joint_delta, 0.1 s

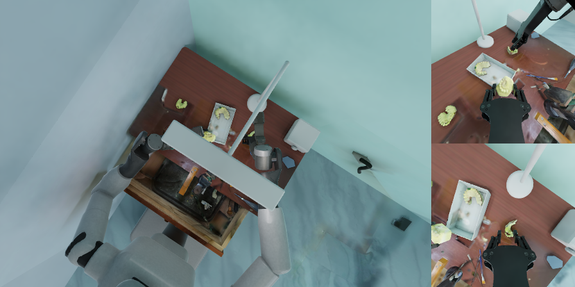R joints 88 10 -100 -48 97 58 -2, 615 -36 66, 30 23 -93, 59 -81 -1, 34. L joints -17 24 10 -104 1 58 -49, 508 123 83, 54 -55 -64, -70 -72 3, 49. Camera 450 41 1199, 5 3 -100, 54 -84 0

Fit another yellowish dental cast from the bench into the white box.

R503501495503502501503500 L368506586611518516463488
